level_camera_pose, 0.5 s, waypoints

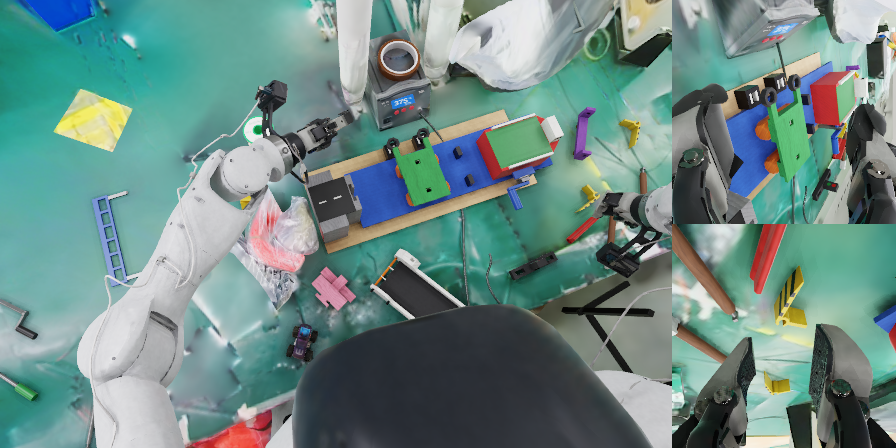R 565 942 240, -1 98 22, -87 -12 47, 36. L 0 859 394, 67 45 59, 56 -83 0, 70. Camera 1044, 0 98 22, 100 0 0
R641735310499598522413488547036 L500715349567545559556417500070

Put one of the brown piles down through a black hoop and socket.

R654743298505597524403499524035
